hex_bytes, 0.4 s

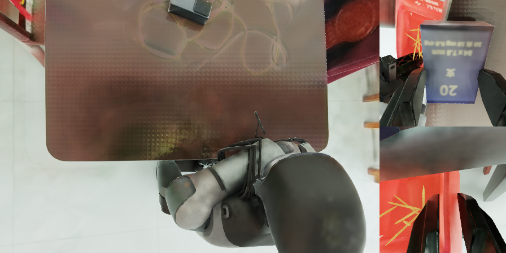R 431 803 -75, -18 69 70, 96 27 -1, 16. L 384 698 -51, -5 99 16, -26 -17 95, 50. Camera 728, 20 98 5, 98 -20 0

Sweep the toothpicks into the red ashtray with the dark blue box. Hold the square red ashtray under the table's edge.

800800800800800800FD17FB8A47D399580687B85C
